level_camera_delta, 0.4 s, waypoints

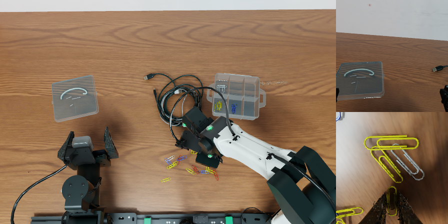R 98 884 171, 1 100 0, 34 0 94, 7. L -238 731 200, -11 13 99, 99 -2 11, 86. Camera 897, -3 94 34, 100 3 0

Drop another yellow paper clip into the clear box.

R494481507503500503493 L500500500500500500500
